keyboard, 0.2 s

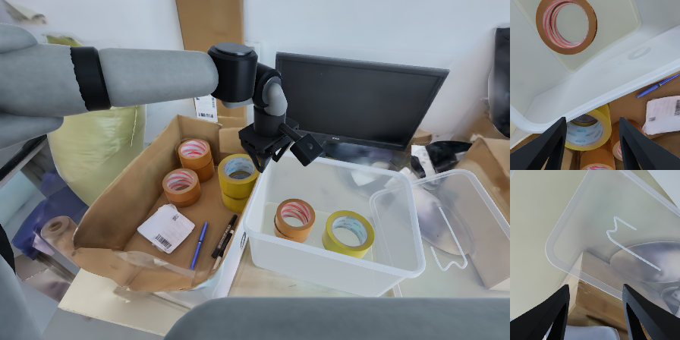R 451 334 200, 0 100 0, -46 0 89, 44. L 28 370 384, 1 100 1, -71 1 -70, 44. Base. Camera 620, 0 72 70, 100 0 0

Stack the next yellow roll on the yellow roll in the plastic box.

L> a39 r4 w31 e11
